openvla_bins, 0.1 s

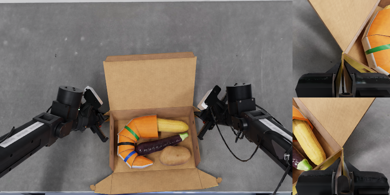R 158 48 869, -53 -3 85, 59 -73 34, 2. L -123 61 869, 54 0 84, 58 72 -37, 3. Camera 848, -1 -46 -89

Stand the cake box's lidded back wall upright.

128 128 128 129 127 128 0 128 128 128 128 128 128 0
